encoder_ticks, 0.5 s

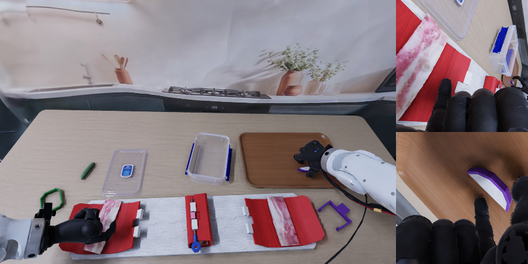R joints -45 -33 17 -62 -57 -8 -3, 545 -423 19, -4 -1 -100, -100 -8 4, 41, tips -4 -132 203, -6 -183 194, -10 -146 111, 0 -145 100, 18 -139 91. L joints 47 -5 1 -105 128 15 32, 338 281 74, 50 6 -87, 4 -100 -4, 67, tips -6 106 211, 0 187 205, -2 137 116, 12 137 103, 26 136 94. Camera 84 -9 698, 69 0 -72, -1 -100 0
1532,1668,2241,1343,1394,1959,2017,41,-4,-132,203,-6,-183,194,-10,-146,111,0,-145,100,18,-139,91,2581,1992,2065,852,3505,2214,2418,67,-6,106,211,0,187,205,-2,137,116,12,137,103,26,136,94

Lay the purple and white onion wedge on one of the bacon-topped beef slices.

1528,1664,2241,1355,1394,1958,2003,25,3,-140,199,-2,-176,190,-10,-146,111,0,-145,100,18,-139,91,2581,1992,2065,852,3505,2214,2418,70,-6,106,211,1,187,205,-2,137,116,12,137,103,26,136,94
